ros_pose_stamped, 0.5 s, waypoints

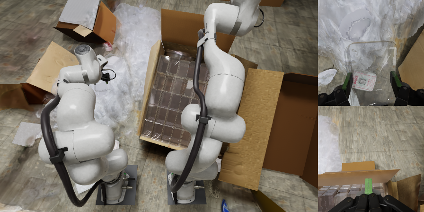R 654 -420 919, 73 -19 -66, -27 -96 -2, 0. L 515 317 540, 24 6 -97, 13 -99 -3, 73. Camera -196 -41 1380, 54 -2 -84, 0 -100 2
right_pose: {position: {x: 0.6545, y: -0.4203, z: 0.9193}, orientation: {x: 0.901, y: -0.130, z: 0.410, w: 0.047}}
right_gripper: {position: 0.0000}
left_pose: {position: {x: 0.5147, y: 0.3170, z: 0.5405}, orientation: {x: -0.990, y: -0.061, z: -0.123, w: 0.024}}
left_gripper: {position: 0.0732}

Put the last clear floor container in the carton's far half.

right_pose: {position: {x: 0.6544, y: -0.4203, z: 0.9194}, orientation: {x: 0.901, y: -0.130, z: 0.410, w: 0.047}}
left_pose: {position: {x: 0.5549, y: 0.1286, z: 0.5831}, orientation: {x: -0.981, y: 0.071, z: -0.182, w: -0.008}}
left_gripper: {position: 0.0450}
